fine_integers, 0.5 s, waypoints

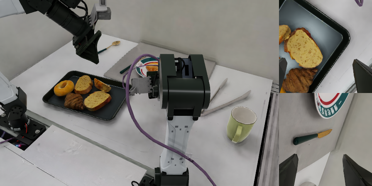R 407 -110 104, 69 50 -52, 42 31 85, 49. L 226 81 284, 46 -52 -72, -75 -66 0, 72. Camera -313 -374 709, 66 35 -66, 47 -88 0
40650,-11030,10388,10918,21430,11968,4920,22611,8055,28375,24281,-11002,9713,7175

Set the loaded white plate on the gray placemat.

40603,-10844,10566,10839,21518,12132,4976,22601,8063,28369,24290,-11004,9699,7178
